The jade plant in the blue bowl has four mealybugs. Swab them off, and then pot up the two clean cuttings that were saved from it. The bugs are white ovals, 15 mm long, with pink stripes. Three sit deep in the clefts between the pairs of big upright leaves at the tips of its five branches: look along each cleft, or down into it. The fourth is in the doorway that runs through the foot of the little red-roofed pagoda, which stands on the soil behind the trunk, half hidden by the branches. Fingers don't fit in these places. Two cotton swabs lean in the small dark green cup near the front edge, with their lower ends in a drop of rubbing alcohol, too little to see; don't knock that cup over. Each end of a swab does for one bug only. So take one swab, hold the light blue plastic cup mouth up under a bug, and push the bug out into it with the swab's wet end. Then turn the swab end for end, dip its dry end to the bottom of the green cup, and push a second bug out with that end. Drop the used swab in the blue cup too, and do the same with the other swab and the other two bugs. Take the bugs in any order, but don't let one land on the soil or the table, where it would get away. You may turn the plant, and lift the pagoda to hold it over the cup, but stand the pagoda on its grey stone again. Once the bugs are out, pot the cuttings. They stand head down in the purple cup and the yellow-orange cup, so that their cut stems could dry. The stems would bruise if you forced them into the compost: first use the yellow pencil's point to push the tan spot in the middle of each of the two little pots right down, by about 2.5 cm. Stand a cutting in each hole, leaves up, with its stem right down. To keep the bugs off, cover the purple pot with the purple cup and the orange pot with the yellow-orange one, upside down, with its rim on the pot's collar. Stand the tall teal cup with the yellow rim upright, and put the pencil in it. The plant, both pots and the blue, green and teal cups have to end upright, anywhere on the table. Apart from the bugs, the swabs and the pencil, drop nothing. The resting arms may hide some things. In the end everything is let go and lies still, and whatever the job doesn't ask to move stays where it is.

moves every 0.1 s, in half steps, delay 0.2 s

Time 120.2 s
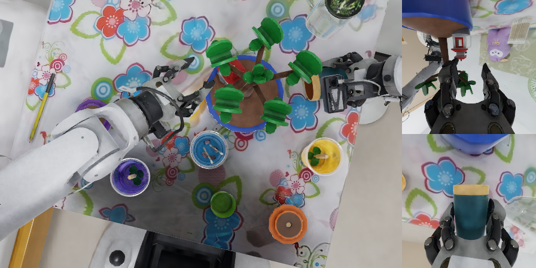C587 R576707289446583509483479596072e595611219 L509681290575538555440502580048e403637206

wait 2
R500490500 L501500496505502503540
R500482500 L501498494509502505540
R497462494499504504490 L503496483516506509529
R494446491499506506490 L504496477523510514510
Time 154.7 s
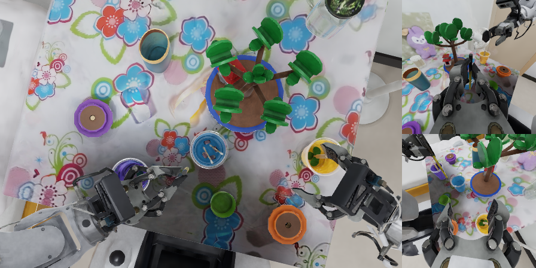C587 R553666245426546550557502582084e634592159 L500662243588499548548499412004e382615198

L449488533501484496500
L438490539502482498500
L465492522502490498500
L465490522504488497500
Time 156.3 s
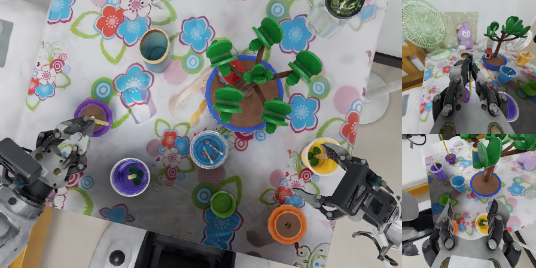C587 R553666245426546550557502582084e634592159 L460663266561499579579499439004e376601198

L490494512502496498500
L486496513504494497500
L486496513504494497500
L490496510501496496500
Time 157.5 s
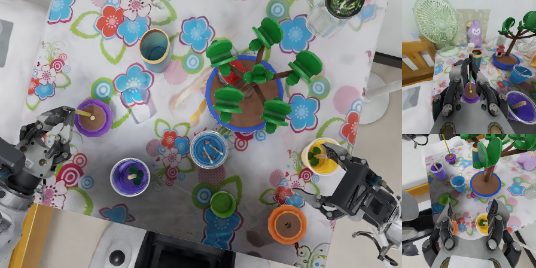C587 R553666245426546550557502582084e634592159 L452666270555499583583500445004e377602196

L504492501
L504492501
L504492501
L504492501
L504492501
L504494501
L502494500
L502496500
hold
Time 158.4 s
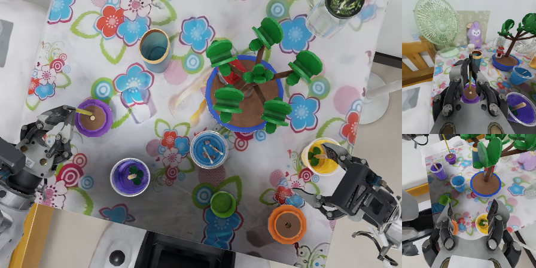C587 R553666245426546550557502582084e634592159 L453666270555498583583499445004e377603196

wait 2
L500502500498500500500
L500504498496500501500
L498512498494500503500
L498516498492500503500
L498520498
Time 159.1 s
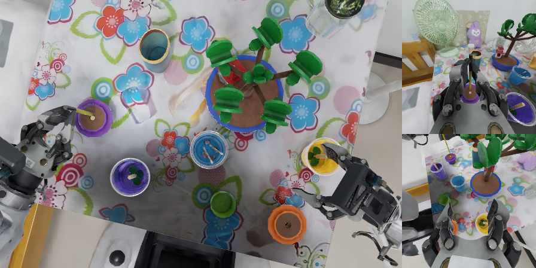C587 R553666245426546550557502582084e634592159 L453666270555499583583499445004e377602196

L500524498
L500526498
L498524498
L498520498
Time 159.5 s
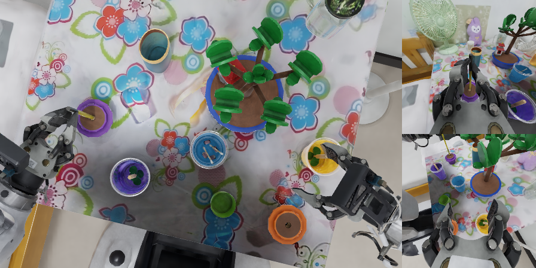C587 R553666245426546550557502582084e634592159 L453669269556501583583498445004e377604196

L498520498
L498520498
L498518498
L498516498
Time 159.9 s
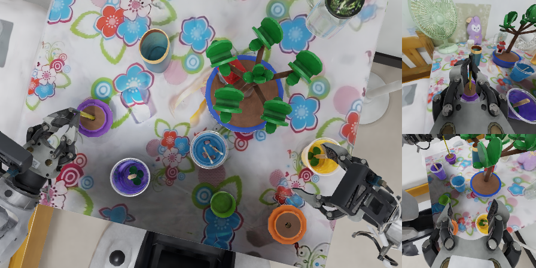C587 R553666245426546550557502582084e634592159 L453672269555501583583498445004e378607194

L498516498
L498514498
L498512498
L498510498
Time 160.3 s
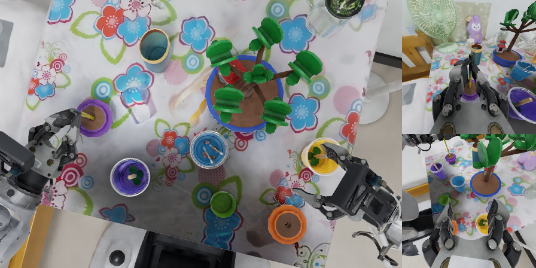C587 R553666245426546550557502582084e634592159 L453674269555501583583498445004e379608194

L498510498
L498508498
L498508498
L498508498
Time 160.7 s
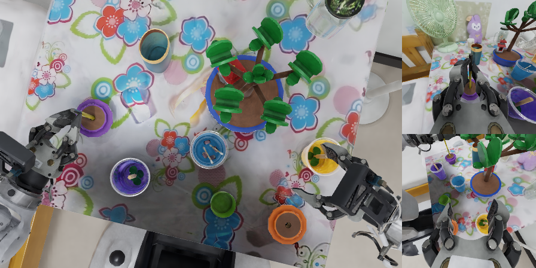C587 R553666245426546550557502582084e634592159 L453675269556501583583498445004e379608194

L498506498
L498506498
L498506498
L498506498
L498506498
L500506498
L500506498
L500504498
L500504498
L500504498
L500504498
L500504498
L500504498
L500504498
L500504498
L500504498
L498500498
L498496498
L500484500
L500474502
L502456502
L503446504
L509434507
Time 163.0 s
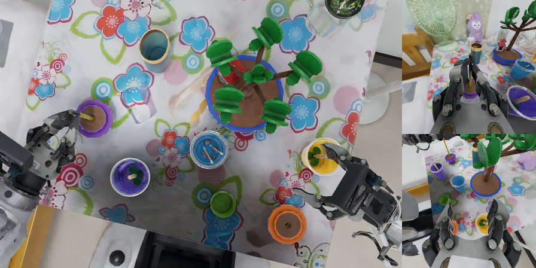C587 R553666245426546550557502582084e634592159 L453673269555504583583498445004e378605195

L514426510506502499500
L534418521510504498500
L550416530512506498500
L557428537514506498500
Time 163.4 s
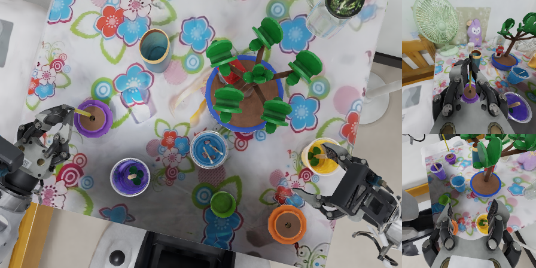C587 R553666245426546550557502582084e634592159 L455660271556502583583500444004e375596200

L558440541514506498500
L556446541513504496500
L535458527511502496500
L539470528511504496500
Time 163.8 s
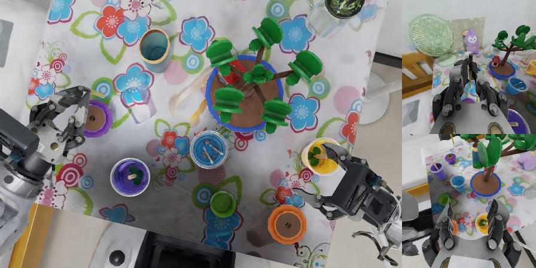C587 R553666245426546550557502582084e634592159 L466650278559497581581504441004e376598202

L553478538514506498500
L556474545516504497500e528578487
L536480530512502498500e519550493
L529486526510500498500
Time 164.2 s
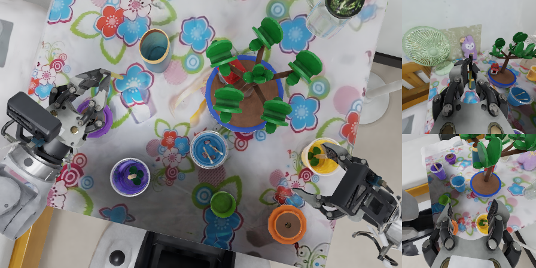C587 R553666245426546550557502582084e634592159 L475647283562492578579508439004e379607201

L530494523510502498500
L532494523510502496500
L524494522508502499500
L521492517508502499500
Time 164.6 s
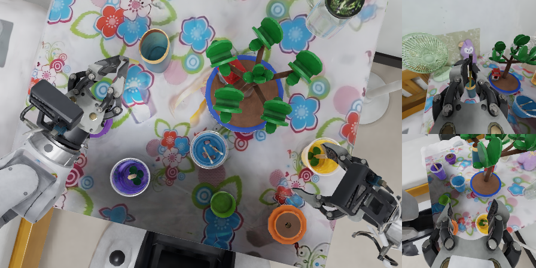C587 R553666245426546550557502582084e634592159 L481647288562488577578510439004e383616200

L515490514508500499500
L514494510
L512494510
L512494510506502499500
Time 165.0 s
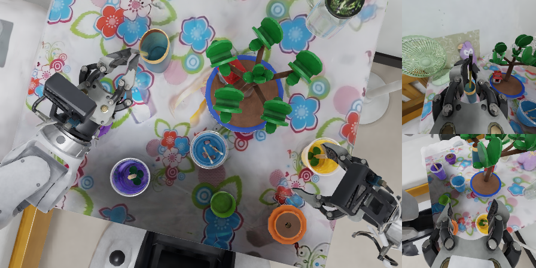C587 R553666245426546550557502582084e634592159 L484648290563486577578512438004e386620201

L512494510506502499500
L510492509
L507490505
L503490504
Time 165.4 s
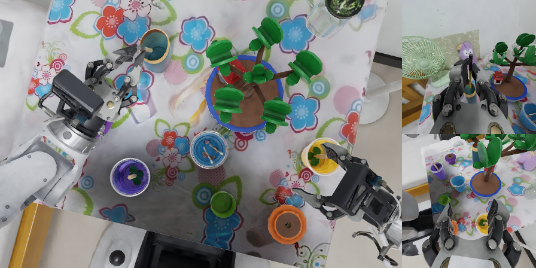C587 R553666245426546550557502582084e634592159 L486649291563485576577513438004e388622202

L500492502
L500490502
L502490502
L502490502
L502490502
L500490502
L500490502
L500492502
L500492502
L500492502
L500492502
L500500502
L501508504
L499528508
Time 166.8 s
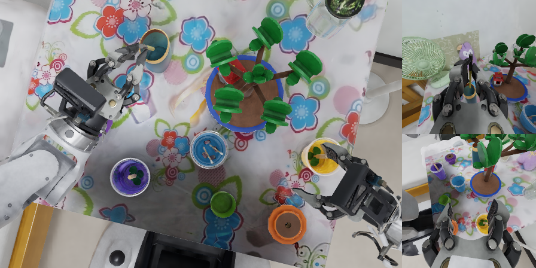C587 R553666245426546550557502582084e634592159 L487648292563484576577513438004e389624202

L500540512
L499554516
L499558518502500500500
L499558516
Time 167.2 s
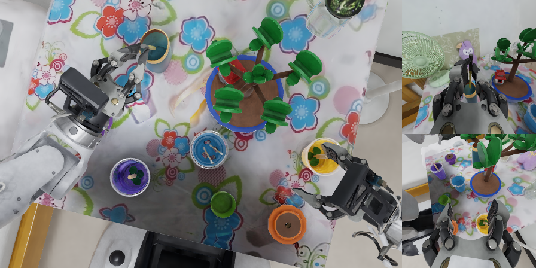C587 R553666245426546550557502582084e634592159 L486656294563484576577513438004e392628203

L500548514
L500538512
L501520506
L501516506
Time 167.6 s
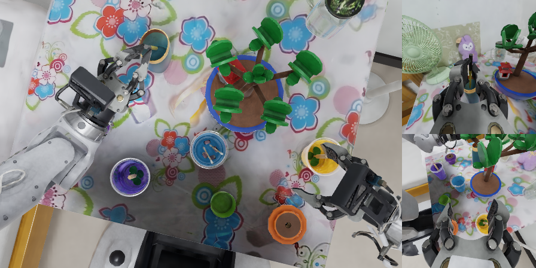C587 R553666245426546550557502582084e634592159 L486666297563483575577513438004e397633204

L501516506
L499518506
L501514504
L501512504e515512495
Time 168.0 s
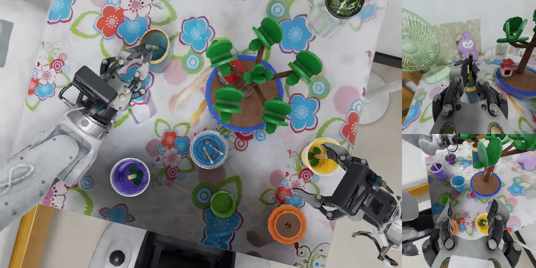C587 R553666245426546550557502582084e634592159 L486670298563483576577514438004e400635204

L500508502e511510496
L497510505
L499512504
L501510504
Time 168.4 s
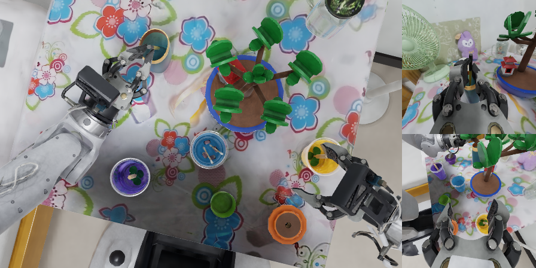C587 R553666245426546550557502582084e634592159 L486672298563483575577514438004e402636204

L500504502502500500520
L500500500502500500520
L500498500502500500514
hold
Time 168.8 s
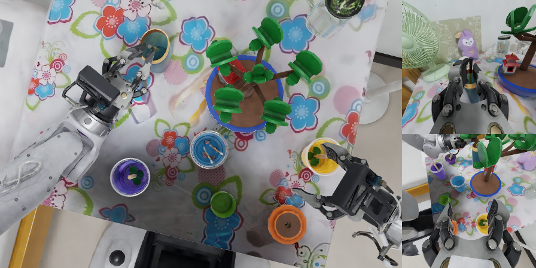C587 R553666245426546550557502582084e634592159 L486674299563483576577514438020e403637204

hold
hold
hold
hold
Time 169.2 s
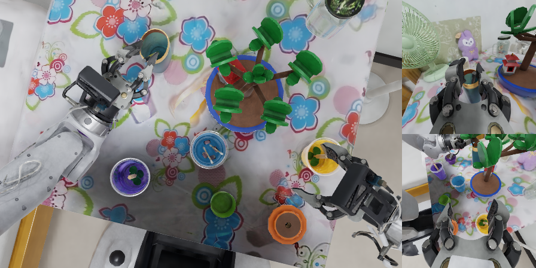C587 R553666245426546550557502582084e634592158 L486673299563482575577514438022e402637204

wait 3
R510506496502504500500 L495502493
R521512494504508501500 L489504486
R542524487509516503500 L481508469496502501500
R560534484513522502500 L477508457496502503500
R548530482508516501500 L480506467
R548530482508516501500 L492506463493504505500
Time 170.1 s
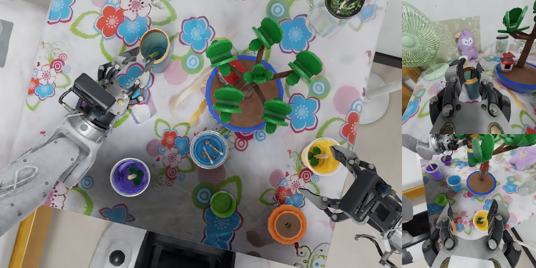C587 R560669244431540560565497576084e633592155 L483674294564484575577514438022e400635202

R558530484513520502500 L498504452489508508500
R565540477510522500500 L499508445488508510500
R563540475511522502500 L510508441486508513500
R563538475513522502500 L522506437482510515500
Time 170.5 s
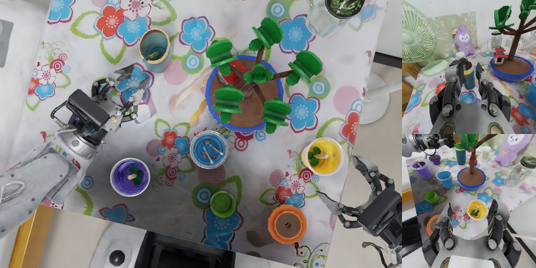C587 R570674241439534572574492567084e633593151 L482676285568491573574515434022e394630199

R559540476510522500500 L528504438482512515500
R555538478511520502500 L540502447483512519500
R553538479511520502500 L552500451483510521500
R545536480508516501500 L552494459487508516500e495494495
